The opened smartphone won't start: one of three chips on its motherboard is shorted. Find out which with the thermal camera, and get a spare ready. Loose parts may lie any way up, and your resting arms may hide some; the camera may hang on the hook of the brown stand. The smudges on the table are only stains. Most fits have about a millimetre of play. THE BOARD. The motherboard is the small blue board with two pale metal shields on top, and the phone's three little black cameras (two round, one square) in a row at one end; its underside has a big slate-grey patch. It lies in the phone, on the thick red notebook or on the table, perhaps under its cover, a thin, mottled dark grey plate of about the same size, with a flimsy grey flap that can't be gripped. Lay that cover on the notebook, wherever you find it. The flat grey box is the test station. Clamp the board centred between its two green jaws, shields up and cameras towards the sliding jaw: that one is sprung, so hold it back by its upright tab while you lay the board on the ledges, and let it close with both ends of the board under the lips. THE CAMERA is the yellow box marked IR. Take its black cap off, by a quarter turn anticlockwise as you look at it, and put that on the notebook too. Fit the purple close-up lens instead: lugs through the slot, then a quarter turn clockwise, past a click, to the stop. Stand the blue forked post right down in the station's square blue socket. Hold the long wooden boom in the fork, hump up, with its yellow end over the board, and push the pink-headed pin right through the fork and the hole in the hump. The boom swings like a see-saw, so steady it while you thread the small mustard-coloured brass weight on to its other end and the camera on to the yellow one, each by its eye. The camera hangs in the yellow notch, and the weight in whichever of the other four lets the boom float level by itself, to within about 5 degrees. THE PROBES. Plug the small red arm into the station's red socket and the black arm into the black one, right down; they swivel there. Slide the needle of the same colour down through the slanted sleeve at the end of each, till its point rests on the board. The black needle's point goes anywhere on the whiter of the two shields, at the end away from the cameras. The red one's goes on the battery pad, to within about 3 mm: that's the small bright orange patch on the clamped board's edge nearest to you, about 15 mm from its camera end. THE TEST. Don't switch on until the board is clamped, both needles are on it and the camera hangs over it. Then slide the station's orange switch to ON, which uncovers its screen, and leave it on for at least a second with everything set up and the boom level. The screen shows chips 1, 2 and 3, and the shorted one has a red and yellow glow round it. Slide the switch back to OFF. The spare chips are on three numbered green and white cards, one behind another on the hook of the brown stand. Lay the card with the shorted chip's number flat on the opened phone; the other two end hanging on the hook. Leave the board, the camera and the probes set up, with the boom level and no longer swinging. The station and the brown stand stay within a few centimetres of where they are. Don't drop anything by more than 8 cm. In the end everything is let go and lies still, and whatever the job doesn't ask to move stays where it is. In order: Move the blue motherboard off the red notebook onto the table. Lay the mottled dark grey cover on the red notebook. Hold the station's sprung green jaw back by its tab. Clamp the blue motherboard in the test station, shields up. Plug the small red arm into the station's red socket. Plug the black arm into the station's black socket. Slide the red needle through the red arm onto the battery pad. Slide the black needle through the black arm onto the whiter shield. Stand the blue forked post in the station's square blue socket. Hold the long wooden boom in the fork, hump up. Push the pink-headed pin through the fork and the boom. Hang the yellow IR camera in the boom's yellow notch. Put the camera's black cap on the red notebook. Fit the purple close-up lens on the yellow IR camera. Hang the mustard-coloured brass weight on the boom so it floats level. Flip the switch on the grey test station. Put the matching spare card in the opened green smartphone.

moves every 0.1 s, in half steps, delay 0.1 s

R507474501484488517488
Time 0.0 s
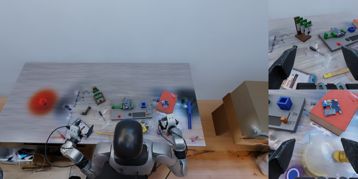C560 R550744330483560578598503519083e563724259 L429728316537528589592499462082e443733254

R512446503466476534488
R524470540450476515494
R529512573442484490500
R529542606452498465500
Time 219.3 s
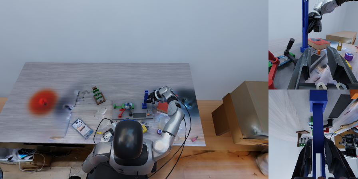C560 R519734360430571494505496400018e554685317 L495739325580482557558498419027e437732261

R496518497
R495516498
R496516497
R496514497
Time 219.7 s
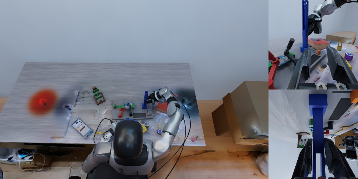C560 R519737360430571493505496400018e553686318 L495739325580482557558498419027e437732261

R496514497
R495516498
R495520498
R500500500
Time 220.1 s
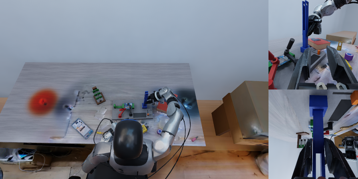C560 R520737360429570493506496400018e553687318 L495739325580482557558498419027e437732261

R500500500500500500490
hold
hold
R499500498
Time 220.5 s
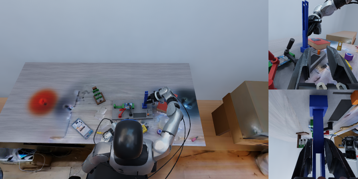C560 R519737360429570493506496400018e553687318 L495739325580482557558498419027e437732261

R498500496
R497500495
R496500497
R496502497
R496502497
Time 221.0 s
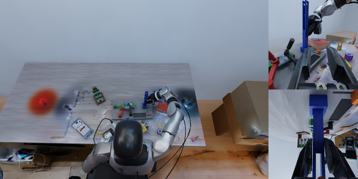C560 R520737360429570494505496400018e553687317 L495739325580482557558498419027e437732261

R496502497
R496502497
R496502497
R496502497
R496502497
R496502497
R498502496
R496502497
R496502497
R496502497
R496502497
R498502496
R496502497
R496502497
R498502496
R496502497
R498502496
R498502496
R496502497
R496502497
R498502496
R498502496
R498502496
R498502496
R496504497
R496506497
R497510499
R499514498
R497514499
R497512499
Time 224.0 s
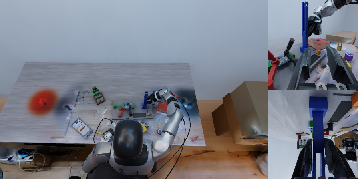C560 R519738360429570493506496400018e553688318 L495739325580482557558498419027e437732261

R499514498
R499514498
R500500500
R500500500500500500490
